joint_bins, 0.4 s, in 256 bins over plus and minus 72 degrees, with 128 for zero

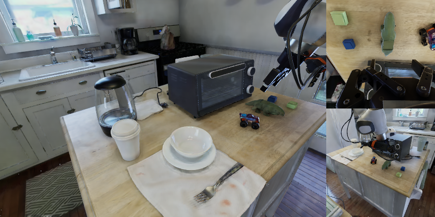R joints -3 15 -24 -130 43 160 -60, 539 -276 118, 38 -2 -93, 4 100 0, 87. Camera 292 458 404, 70 -52 -48, -62 -78 -6

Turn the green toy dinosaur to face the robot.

128 128 128 128 128 128 128 255
